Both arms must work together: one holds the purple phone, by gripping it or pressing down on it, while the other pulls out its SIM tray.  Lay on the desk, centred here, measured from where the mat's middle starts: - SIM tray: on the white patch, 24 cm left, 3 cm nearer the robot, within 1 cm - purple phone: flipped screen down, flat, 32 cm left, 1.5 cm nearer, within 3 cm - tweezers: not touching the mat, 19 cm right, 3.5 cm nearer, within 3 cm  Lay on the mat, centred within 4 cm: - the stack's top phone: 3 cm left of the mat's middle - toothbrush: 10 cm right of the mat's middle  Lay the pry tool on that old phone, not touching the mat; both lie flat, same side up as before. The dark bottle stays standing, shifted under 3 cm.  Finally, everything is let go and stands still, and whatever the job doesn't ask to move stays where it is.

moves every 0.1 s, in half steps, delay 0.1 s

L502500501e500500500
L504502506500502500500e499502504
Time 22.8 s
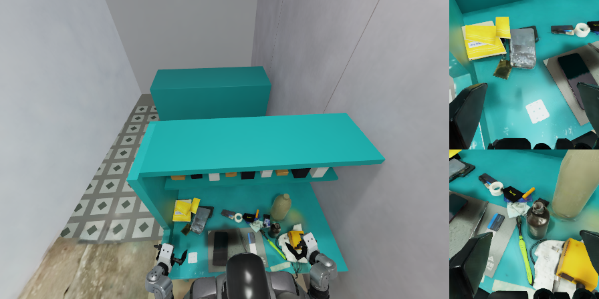C548 R578726316461558572589504546082e583725255 L444728307528557577594498467082e448728247

L509504510502506501500e499504508
L515504517502512501500e499506513
L517506522504514501500e498506516
L521506528504516501500e498508521
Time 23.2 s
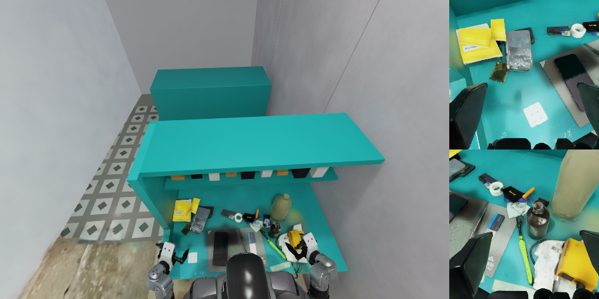C548 R578726316461558572589504546082e583725255 L446729309532556576593498463082e448729248

L528508533504520501500e499510525
L535510537506524502500e496510531
L540510540507526505500e498510532
L548510542506530507500e499510536
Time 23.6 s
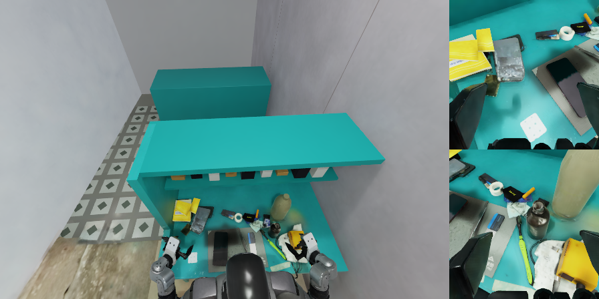C548 R578726316461558572589504546082e583725255 L452730315542554573587499451082e448730253

L555510545508534507500e499510540
L562510546507536509500e499508545
L569510544511538511500e499506545
L576510543512542513500e501504548
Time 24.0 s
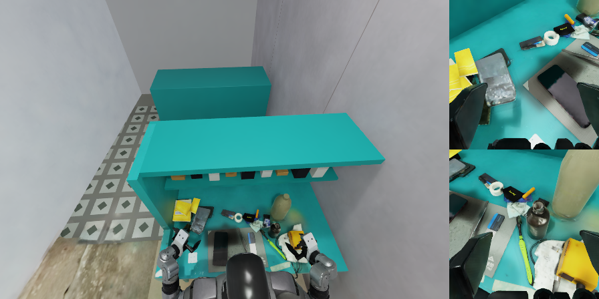C548 R578726316461558572589504546082e583725255 L461732323555551566575504434082e447732260

L583508539514544514500e502504550
L589506537513548516500e504502555
L593508530514548518500e503498557
L596510525515550521500e506496556
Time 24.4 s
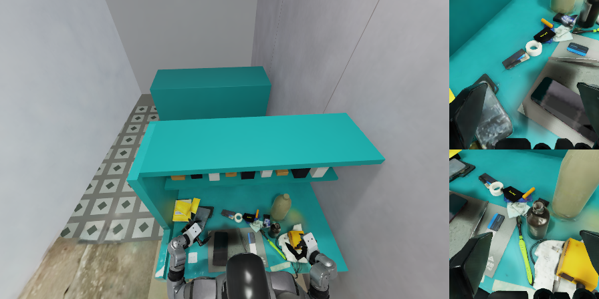C548 R578726316461558572589504546082e583725255 L476733330567551553555514418082e448733269

L599512515519552523500e507492554
L599512511520554525500e508490557
L600516503522556526500e510486558
L597518495521556528500e510484556
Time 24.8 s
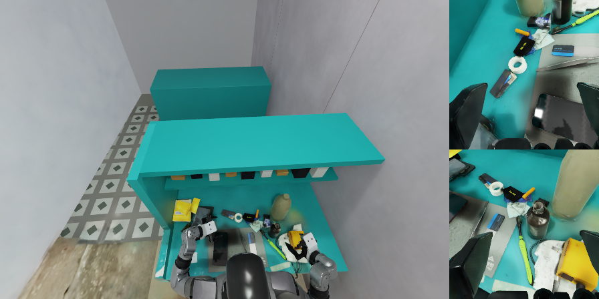C548 R578726316461558572589504546082e583725255 L493735333575556536524528407082e449732279

L592524485522558530500e511480554
L583528479524558531500e511478554
L575534474524558533500e513476550
L566538470524556533500e513472548
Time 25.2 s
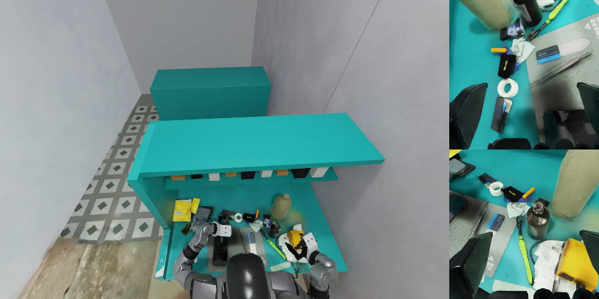C548 R578726316461558572589504546082e583725255 L508739331574565518486540410082e451728288

L556542468525556536500e514470546
L544546466525556536500e513468544
L530550467525556536500e514468540
L518554466523556535500e513466537
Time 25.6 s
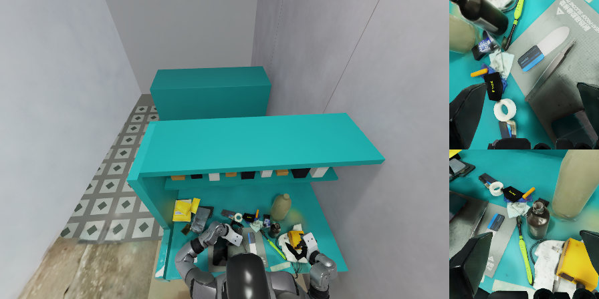C548 R578726316461558572589504546082e583725255 L517747325562578503449544426082e454723296

L504554469520552536500e512466535
L489554472518550537500e513464533
L479552477518548537500e512464529
L470550484516546536500e511464526
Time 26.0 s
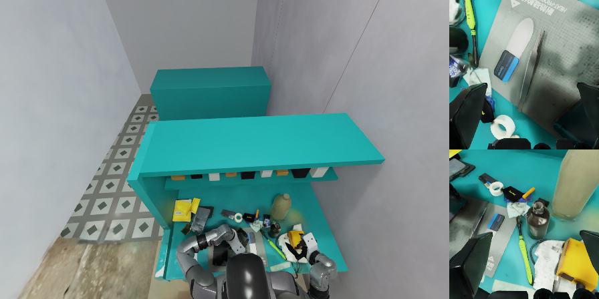C548 R578726316461558572589504546082e583725255 L518757319543590495420535451082e456718302

L461546489516542536500e510464523
L453544494514540536500e509466521
L449536497513538533500e510466519
L445532502509534532500e509468516
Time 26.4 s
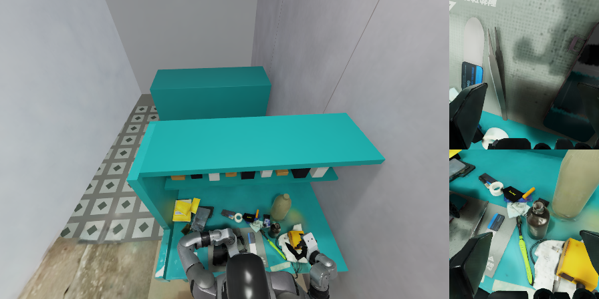C548 R578726316461558572589504546082e583725255 L510766316520598494405518476082e458712306

L444524506508530529500e507470514
L444518510509526527500e506472511
L448514512508524524500e506474511
L454510514506520522500e507476509
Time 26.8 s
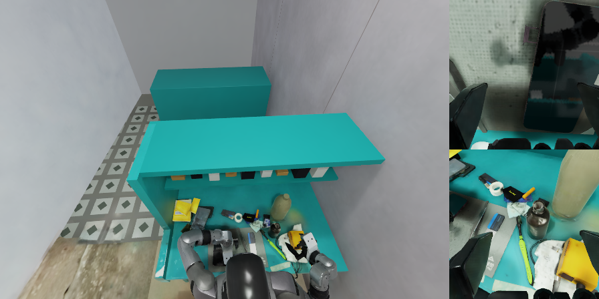C548 R578726316461558572589504546082e583725255 L500772315501600495400501493082e458708308

L460504514507516520500e507478509
L469500514507512516500e506482507
L478498513506510511500e504486506
L489496513504508506500e503488503
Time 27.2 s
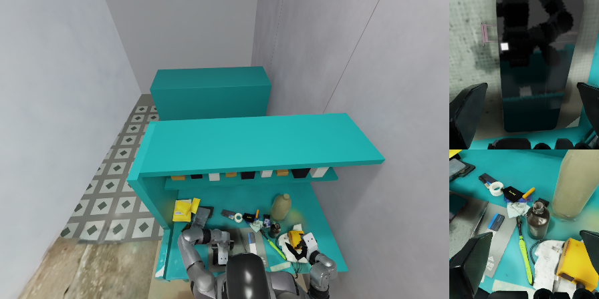C548 R578726316461558572589504546082e583725255 L493774316489599496401489501082e459705309

L499494514504504501500e503490503
L503492514
L507490514
L507490514505502498500
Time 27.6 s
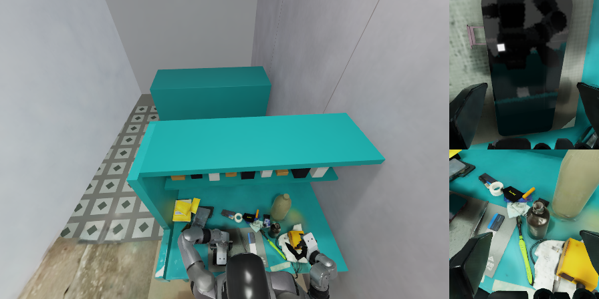C548 R578726316461558572589504546082e583725255 L491774316487599496401487503082e459704309

L507490514505502498500
L505492509
L504496506
L503496503
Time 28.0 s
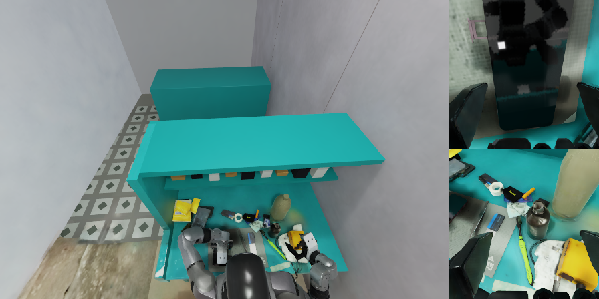C548 R578726316461558572589504546082e583725255 L492773317487599498401487504082e459704309

hold
hold
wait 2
L503512503
L503522508
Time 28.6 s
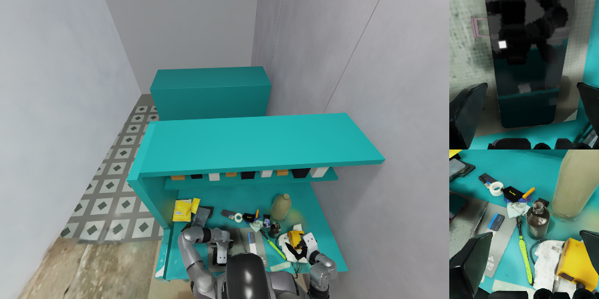C548 R578726316461558572589504546082e583725255 L492773317488599498401488504082e460704310

L503528510501500503500
L498528506
L497524503
L496522500
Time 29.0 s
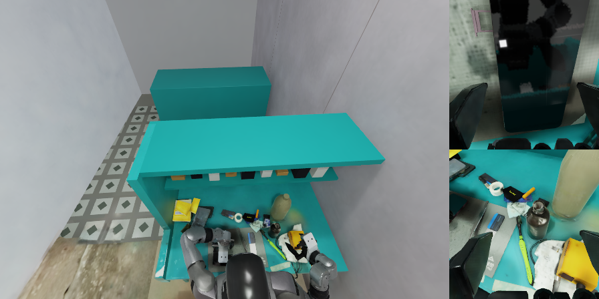C548 R578726316461558572589504546082e583725255 L493777319488599499401488504082e462706310

L496520499
L493514497
L490510498
L486506497
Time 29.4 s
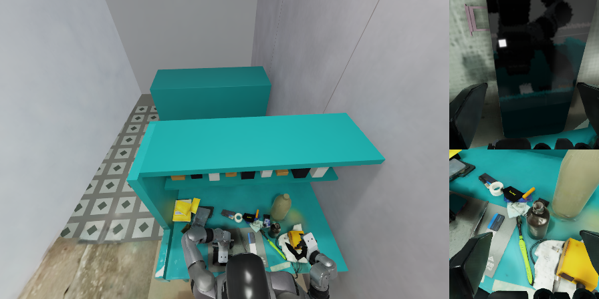C548 R578726316461558572589504546082e583725255 L493779319488599499401488504082e462707310

L484506496
L489508496500500496500
L494512493498500488500
L493514495498500484500
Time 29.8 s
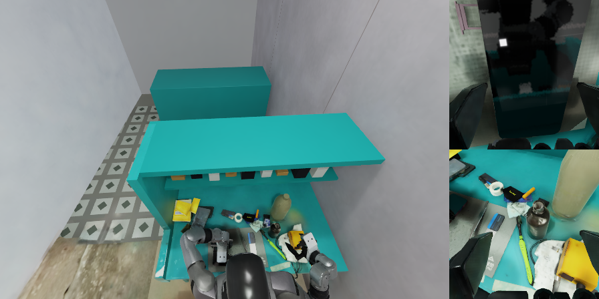C548 R578726316461558572589504546082e583725255 L492779320490599500401490504082e461707309

L496512494497502481500
L495510496498502488500
L497506497
L497506497500500500478
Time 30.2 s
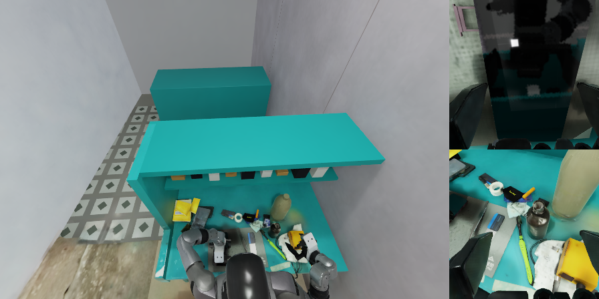C548 R578726316461558572589504546082e583725255 L491780320499600499400499504082e458707308

L497504497500498500478
L497504497499498502482
L498506495497500501482
L500488496497500501482
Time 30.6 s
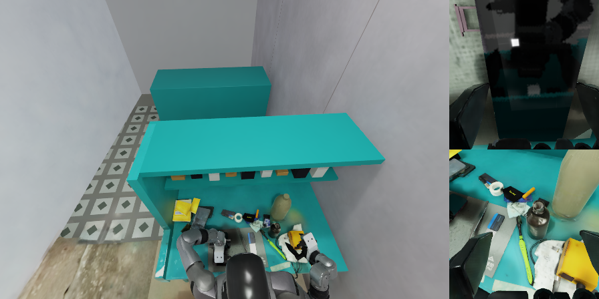C548 R578726316461558572589504546082e583725255 L491780320499600500400499504078e458707308

L503472497
L510454508500514500490
L522442521501528498490
L524440531499540497490
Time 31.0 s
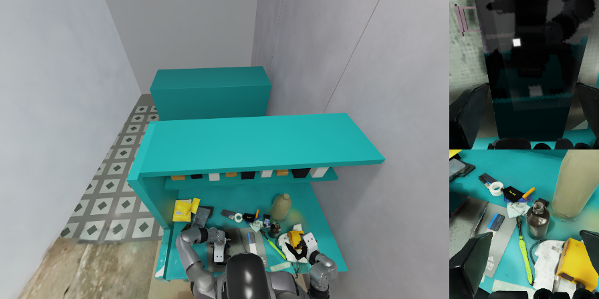C548 R578726316461558572589504546082e583725255 L492776320499600500400499509078e458704308

L524442531498542499490
L522442530496542499490
L521440528498542499490
L515434521498544499490
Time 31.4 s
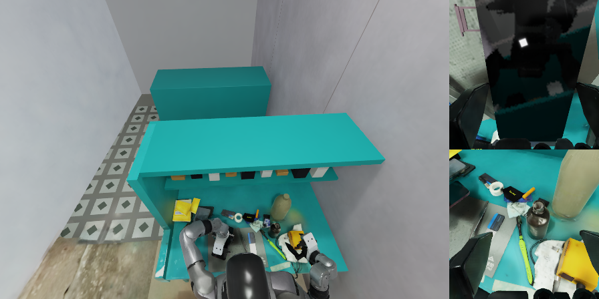C548 R578726316461558572589504546082e583725255 L496766325499600499406499534078e462697311

L509430516501544498490
L505452509501530498490
L504476506501514498490
L502490507
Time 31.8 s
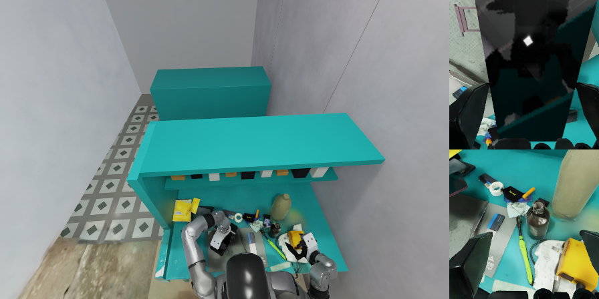C548 R578726316461558572589504546082e583725255 L497757327499600498416500554078e465691312

L503492508
L505492509
L505492509
L503492508
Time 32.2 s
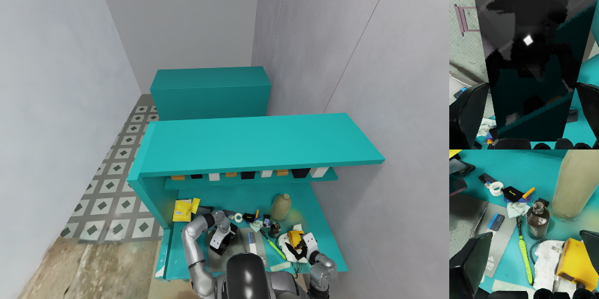C548 R578726316461558572589504546082e583725255 L497757327499600498416500555078e465691312

L503496503
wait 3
R501500503e500500500
R508504507501502496500e501502503
R516508515501504492500e500502506
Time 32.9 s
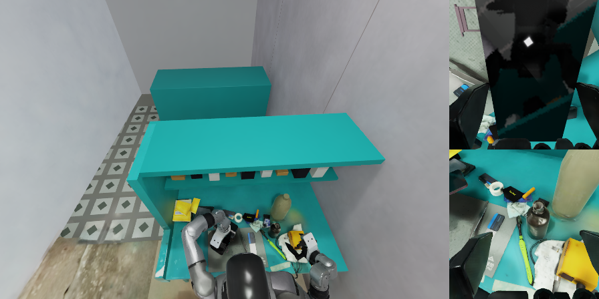C548 R578726316461558572589504546082e583725255 L497756328500600499416500555078e465691312

R527512525503508486500e501504509
R538516534505510481500e499506513
R543520543505512476500e500506515
R549522550507512471500e499506519
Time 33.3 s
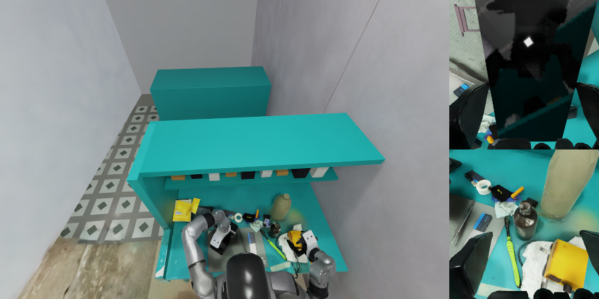C548 R582728320468559574591496542082e583726257 L497756328500600499416500555078e465691312

R553526555507512466500e498508521
R556524561509512461500e499508523
R555526567511512457500e499508525
R549522571513510451500e498508527
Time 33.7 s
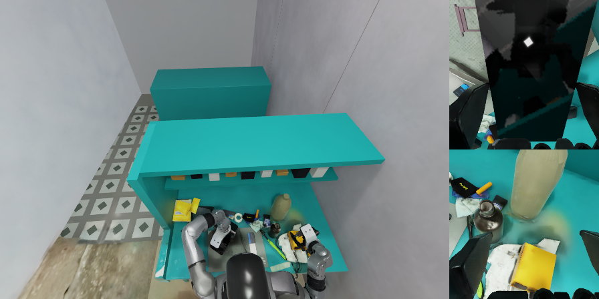C548 R591732330485560579591476535082e583727261 L497756328500600499416500555078e465691312

R543518577515506446500e496508531
R532512582516500442500e496508533
R518506585520496439500e496506533
R498502587523490436500e496506533
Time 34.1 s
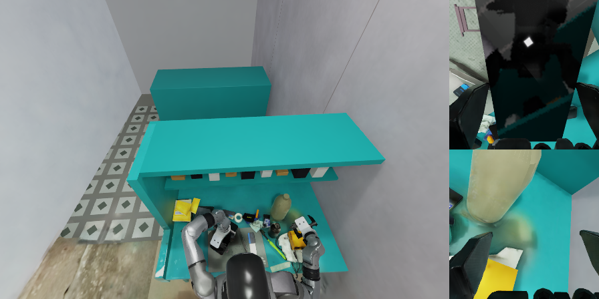C548 R597736343506554584580447528082e582729266 L497756328500600499416500555078e465691312

R476496587528482436500e494506532
R451490586532474435500e493504534
R425488582536466437500e493504534
R397488576537458439500e492502536
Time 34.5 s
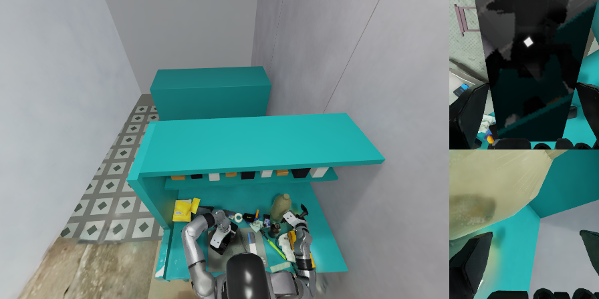C548 R593736358514535592552418524082e581730272 L497756328500600499416500555078e465691312

R372490563539448444500e492502536
R346496547539438451500e491500535
R335506525537434456500e491500533
R331512504535430465500e491498533
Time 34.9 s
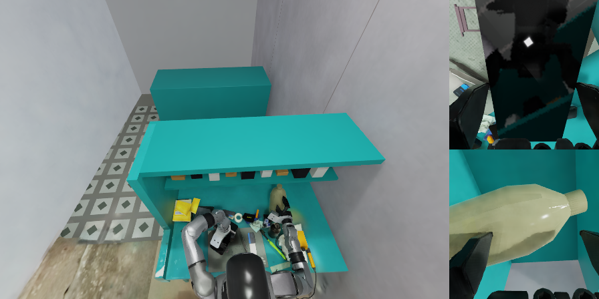C548 R572736368493512599517402514082e579730277 L497756328500600499416500555078e465691312

R328526479531426471500e492498531
R335534456526424478500e491498529
R346538437521424485500e492496527
R363544422514426491500e492496527
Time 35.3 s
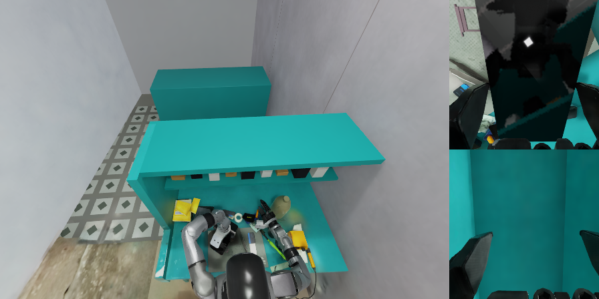C548 R544741364453500588498400499082e578730282 L497756328500600499416500555078e465691312

R382544413509430495500e492496525
R405542409503434497500e493496523
R424540410498440499500e494496521
R443536415494446500500e493496519
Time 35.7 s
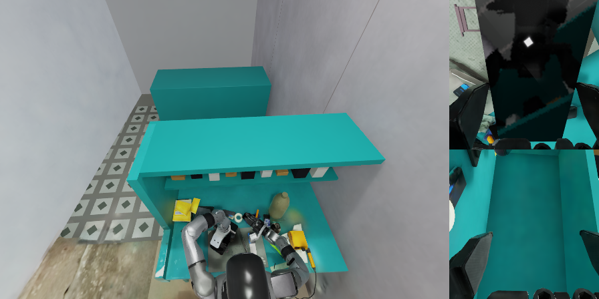C548 R525750349421499562495400493082e577729286 L497756328500600499416500555078e465691312

R457530423493454502500e493496517
R470524434492462503500e494496515
R478518446492470503500e495496513
R487512463493478502500e498496510
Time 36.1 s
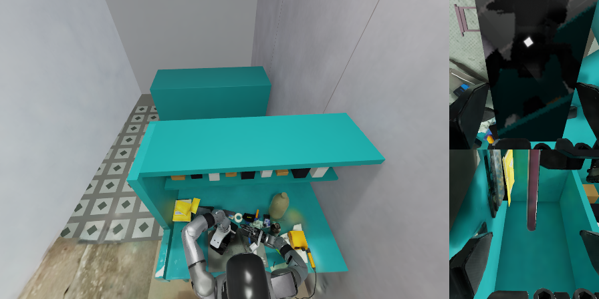C548 R518756336408501539497400497082e576729288 L497756328500600499416500555078e465691312

R491502479497486501500e499498508
R494496493499492502500e498498506
R496492500
R496492505
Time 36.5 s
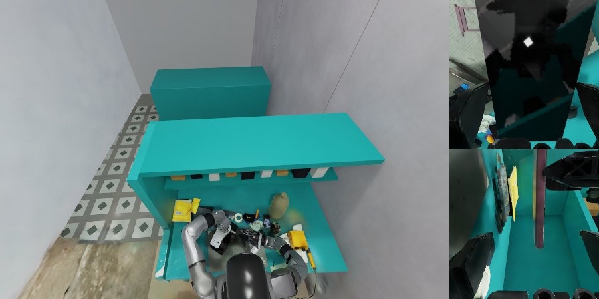C548 R517758332405503531497400500082e576729289 L497756328500600499416500555078e465691312

R495488507
R495488507
R495488507
R497492507
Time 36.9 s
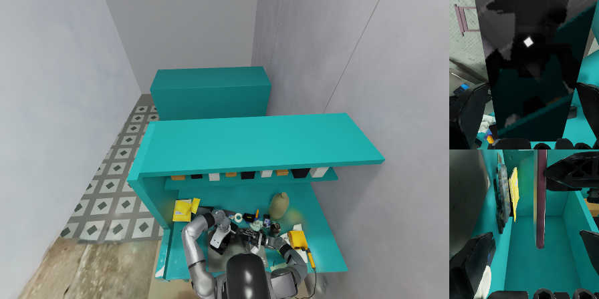C548 R517758332405503531497400500082e575729289 L497756328500600499416500555078e465691312

R498494506
R499496502
hold
hold
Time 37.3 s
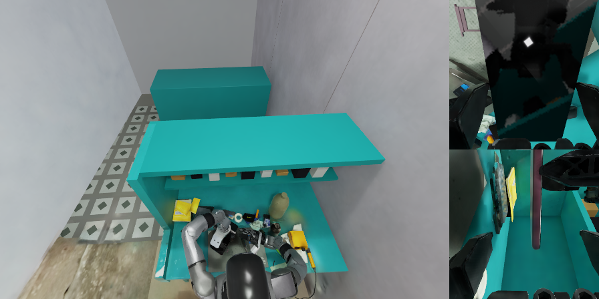C548 R517757332405501531498400499082e575729290 L497756328500600499416500555078e465691312

R496500505500502500460
R489500506500502500460
R482500508502502501464
R481500510502502501483
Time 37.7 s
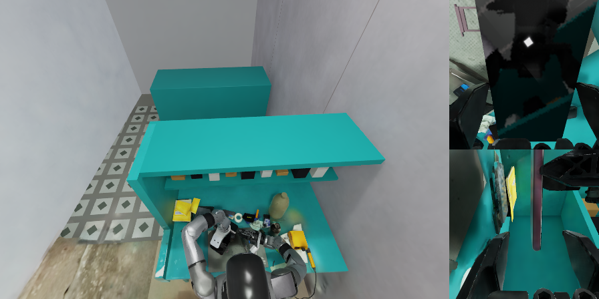C548 R516757333405501531498400499044e575729290 L497756328500600499416500555078e465691312

R481500510501502498494
R482500508
R484498509
R483496506
